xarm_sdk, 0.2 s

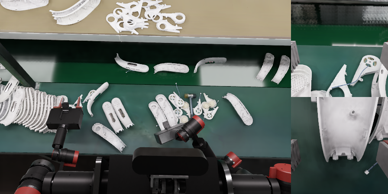R 267 -57 54, 29 12 -95, 40 -92 0, 65. L 397 407 127, 94 1 -35, 2 -100 2, 70. Camera -23 56 1202, 38 -1 -92, 2 -100 1
right.set_servo_cartesian([267.3, -56.8, 53.7, 180.0, -18.2, 23.5])
right.set_gripper_position(795)
left.set_servo_cartesian([396.7, 407.1, 127.3, 177.1, -69.3, 3.7])
left.set_gripper_position(850)

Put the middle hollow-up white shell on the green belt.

right.set_servo_cartesian([266.6, -57.6, 38.9, 180.0, -17.9, 23.6])
right.set_gripper_position(782)
left.set_servo_cartesian([396.7, 407.1, 127.2, 177.3, -69.3, 3.6])
